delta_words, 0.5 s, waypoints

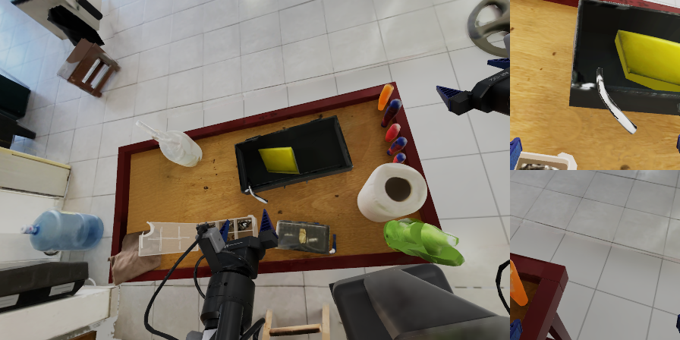R 292 539 324, -31 57 76, 92 -1 38, 103. L -194 561 47, -6 53 84, 96 -20 20, 103. Camera 703, -28 92 27, 96 29 0

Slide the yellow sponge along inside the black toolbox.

L right 11 up 17 away 69 tipnear 10 ccw 11 tipright 8
